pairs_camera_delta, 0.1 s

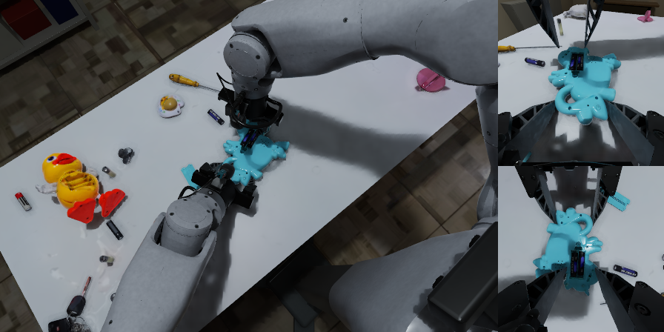R -3 -86 742, -7 45 89, -89 -43 14, 45. L -32 19 766, 30 -40 86, 90 41 -13, 76. Camera 747, 0 -31 -95

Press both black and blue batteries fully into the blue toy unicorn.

R: position x=+0 y=+0 z=-1 rotation rx=+0.0 ry=-0.1 rz=-0.1 grip=+1 | L: position x=+0 y=+0 z=+0 grip=+6
